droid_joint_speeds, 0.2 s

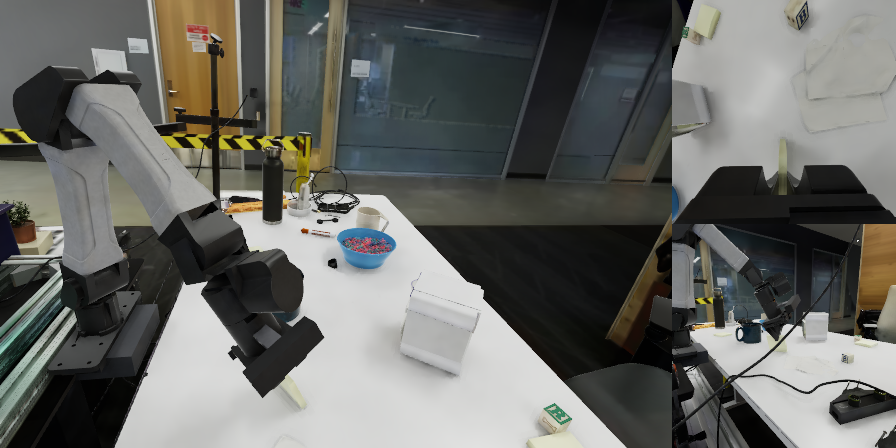R joints -35 96 53 -20 -11 29, 312 -151 66, 48 -9 -87, -78 -51 -37, 8. Camera 294 -530 484, 20 90 -40, 98 -18 9

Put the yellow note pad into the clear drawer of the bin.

[0.03, -0.04, 0.01, -0.03, 0.05, -0.04, 1.00]
